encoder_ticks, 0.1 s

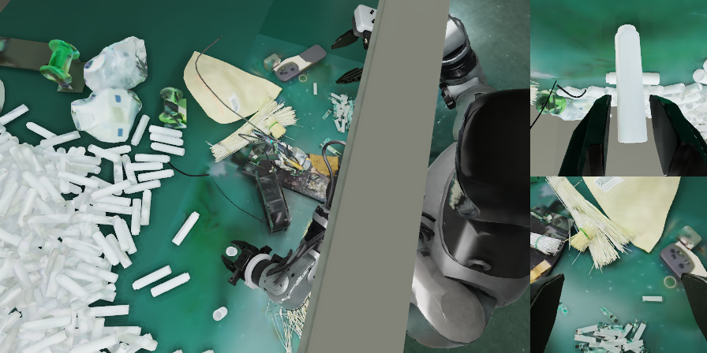R joints -8 -47 -47 -39 7 80 76, 239 -277 177, 72 31 -62, 38 -92 -2, 82. L joints -103 -30 136 -28 -78 20 73, 314 153 60, 74 -14 -66, 20 98 1, 28. Camera 224 182 705, 12 -30 -95, -93 -37 0
1959,1512,1512,1609,2124,2960,2914,82,881,1703,3594,1724,1165,2280,2883,28

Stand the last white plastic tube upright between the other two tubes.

1959,1512,1512,1609,2124,2960,2914,82,878,1705,3593,1723,1165,2281,2893,28
